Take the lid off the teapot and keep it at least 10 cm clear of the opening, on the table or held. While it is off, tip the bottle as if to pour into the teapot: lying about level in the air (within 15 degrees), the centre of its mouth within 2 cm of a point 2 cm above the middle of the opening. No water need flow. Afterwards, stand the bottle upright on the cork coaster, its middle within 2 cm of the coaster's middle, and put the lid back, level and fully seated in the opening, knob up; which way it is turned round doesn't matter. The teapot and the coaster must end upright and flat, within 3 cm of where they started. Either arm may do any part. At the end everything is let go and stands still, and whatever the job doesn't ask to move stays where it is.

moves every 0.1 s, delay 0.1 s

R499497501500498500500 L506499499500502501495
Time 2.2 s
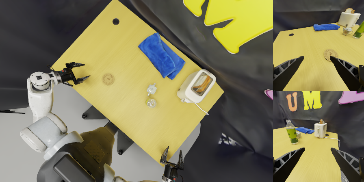C586 R559693171527526593596500472083e464678116 L408696298572558538546501411083e360672195

R498494502500496500500 L511497497500505502495
R497492502501495500500e507488479 L515495496501507502500
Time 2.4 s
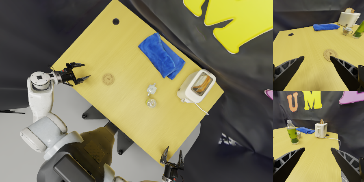C586 R559692171525525593597500474083e465678115 L410695297572559536544501410080e359671196

R498495501501496500500e505485476 L511497497501505502500
R496500501499496501500 L512497497500505502490e489492507
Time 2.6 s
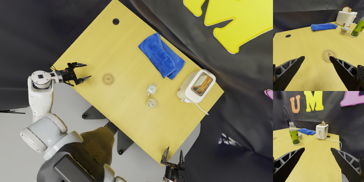C586 R559690172522524594597499477083e466676112 L412695297573560534541502409078e358671198

R496497502499495501500 L514496497500505502490e487490509
R496494503500495501500e508489484 L514497496501506503494
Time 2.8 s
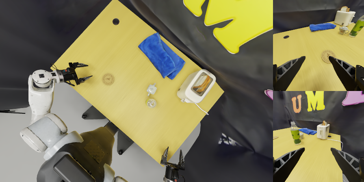C586 R558690172520524595598500480083e467674108 L414694297573561531538503407071e356670199

R497494502500495500500e508486481 L515497496501506503500
R496497502500495500500 L515497496500506502500
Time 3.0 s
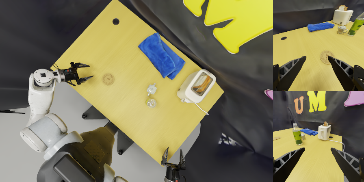C586 R557688173516524596599500483083e469672106 L417693296573562529534504406068e354668201

R497496502500495500500 L515496496500507502500
R498497502500497501500e507489487 L510498497500504502500
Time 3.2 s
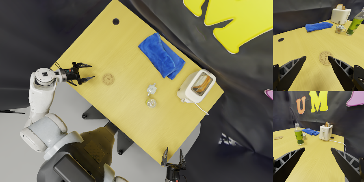C586 R556687173512524596599500488083e471670103 L421693295573564525529504404068e353668204

R498497503500497500500e507486485 L510498497501504502491
R495499503500495500500 L513498497501505502491e492493511
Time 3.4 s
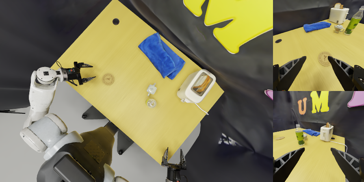C586 R557686174511523597599500489083e472669101 L422693295573564523527504404066e352667206

R496497504500495501500 L516497497501506502494e491492515
R497497504500495501500 L515499496500506502500
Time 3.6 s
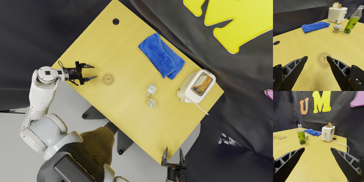C586 R556685174508523597600500492083e473667099 L425692294573565521523506403060e351666208

R497496505500495500500e511488488 L515498496500506502500
R498496505501495500500e511486486 L515497496501506502500
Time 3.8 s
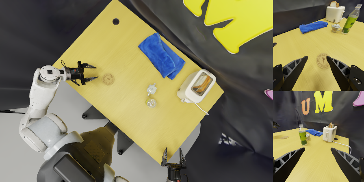C586 R555684175504523597600501496083e475666098 L428692294573566518519506402059e350665211

R497499503500496500500 L512498496501505502500
R497500503500497500500 L512498497500504502491
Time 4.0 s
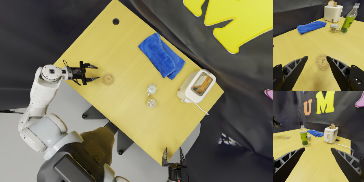C586 R555684176501523597600500499083e478664096 L430691293572567516516506401059e349665214

R496499505500496500500 L514498497500505502491
R496498506500495500500e512489491 L516498496501506502495
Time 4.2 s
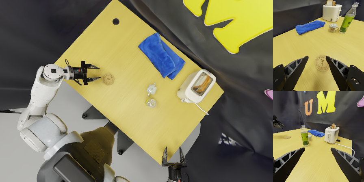C586 R554684177499523597600501501083e479663095 L433691292572568514513506401053e349664216

R497497507501495500500e513487489 L515499496501505502500
R496500505500495501500 L515499497501505502500
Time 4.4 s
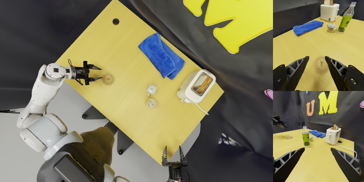C586 R553683179496522598600500505083e481662094 L436691292571569511509507401051e348664220

R497500505500496501500 L515499497501506502500
R497499506500496500500 L514499497500505502500
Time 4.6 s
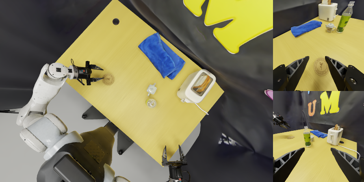C586 R552683179492522597600501508083e483660093 L439691291571570509505507400051e348663223

R497498507500496500500e512491494 L514500497500505502490
R497499507500496500500e513489493 L514500497500505502490
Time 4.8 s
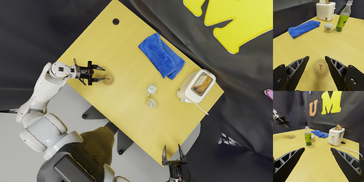C586 R552682181490521597599501510083e485659093 L442691290570571506501507400048e348663226

R496502506500495501500 L514500498500505502494
R496501507500496501500 L514500498501504502500
